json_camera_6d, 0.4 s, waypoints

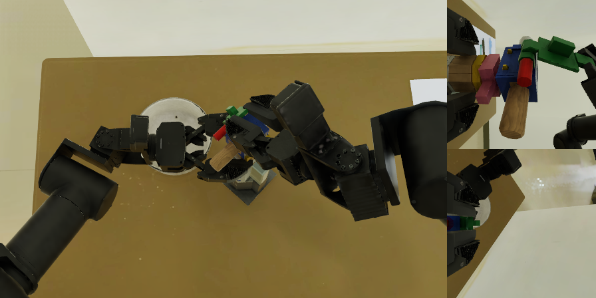R 32 -52 852, -54 -39 75, 73 -66 18, 18. L 44 -3 995, 100 0 2, 1 97 -26, 47. Camera 1156, 0 -27 -96
{"right": {"position": [0.032, -0.052, 0.852], "rotation": [-0.422, -0.646, -0.636, 0.729, -0.659, 0.185], "gripper": 0.018}, "left": {"position": [0.044, -0.003, 0.995], "rotation": [0.018, -0.260, -0.966, 0.007, 0.966, -0.260], "gripper": 0.047}}

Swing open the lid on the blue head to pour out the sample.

{"right": {"position": [0.024, -0.062, 0.853], "rotation": [-0.456, -0.671, -0.584, 0.729, -0.658, 0.187], "gripper": 0.012}, "left": {"position": [0.044, -0.003, 0.995], "rotation": [0.017, -0.260, -0.966, 0.003, 0.966, -0.260], "gripper": 0.003}}
